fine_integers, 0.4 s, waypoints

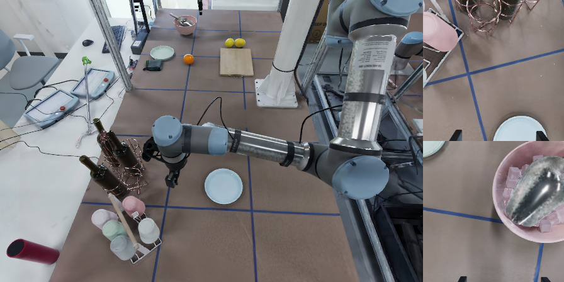R 540 -701 191, -2 7 -100, 15 -99 -7, 88. L 518 751 267, 2 -12 -99, -26 -96 11, 87. Camera 387 1126 1004, 2 -58 -81, -100 -4 0
53955,-70067,19054,-30641,-2282,208,8760,51838,75050,26693,30014,-3954,512,8723

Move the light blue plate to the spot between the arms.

53955,-70067,19054,-30641,-2282,208,8760,51820,75550,24193,30014,-3954,512,8723
